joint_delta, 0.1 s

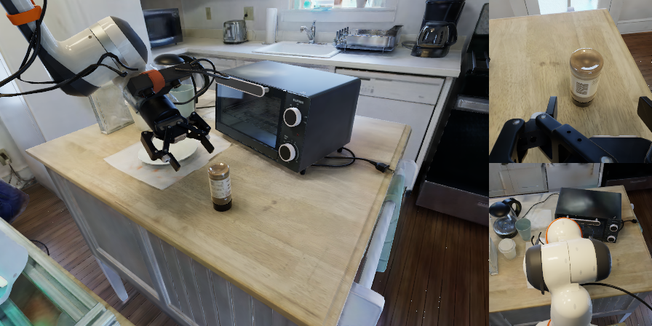R joints -15 8 11 -148 -69 118 -25, 365 -201 98, -15 -80 -58, -98 20 -2, 88. Camera 10 -557 395, 71 46 -53, 53 -85 -4

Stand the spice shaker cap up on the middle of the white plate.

R495497495503490500480500
